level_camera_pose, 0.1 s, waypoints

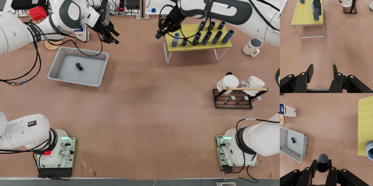R 107 725 632, -48 88 0, 88 48 5, 30. L -135 729 599, 59 81 0, 1 -1 -100, 48. Camera 1046, -1 93 36, 100 1 0
R527681408452588500588548505030 L466682400559581500501499400048

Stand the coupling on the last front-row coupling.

R551683413472596500596528505000 L449679396546589501502500400047
